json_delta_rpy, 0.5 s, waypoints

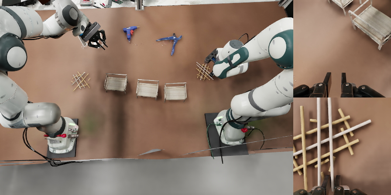R 329 -483 17, 0 0 -100, 66 -75 0, 12. L 476 245 189, -24 -48 -84, -64 73 -24, 20. Camera -224 12 1145, 34 -2 -94, -5 -100 0

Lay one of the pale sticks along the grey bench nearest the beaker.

{"right": {"position": {"x": 1.2, "y": 0.7, "z": 13.5}, "grip": 0.00}, "left": {"position": {"x": 0.1, "y": 0.0, "z": 0.1}}}
